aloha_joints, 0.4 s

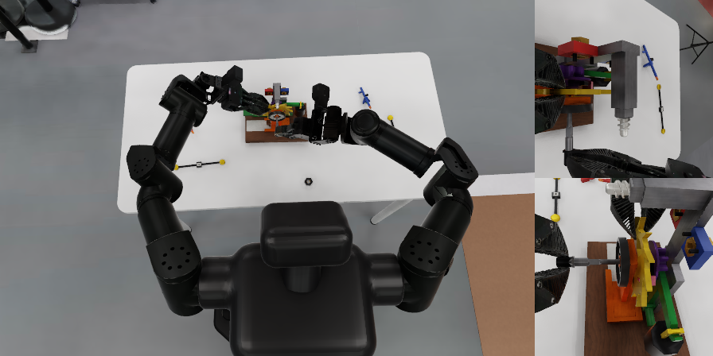R joints -61 -39 73 -93 -138 28 -43, 487 16 122, 25 56 -79, 0 -82 -58, 12. L joints -63 27 -64 -49 28 2 -69, 577 54 136, 0 -82 -58, -100 0 0, 6. Camera -24 57 1250, 30 0 -95, -2 -100 -1
[-1.106, 0.472, -1.111, -0.858, 0.485, 0.034, -1.204, 0.06, -1.065, -0.682, 1.271, -1.630, -2.411, 0.485, -0.743, 0.12]

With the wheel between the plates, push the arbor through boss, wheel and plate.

[-1.106, 0.472, -1.111, -0.858, 0.486, 0.034, -1.204, 0.00, -1.106, -0.634, 1.281, -1.516, -2.412, 0.537, -0.711, 0.00]
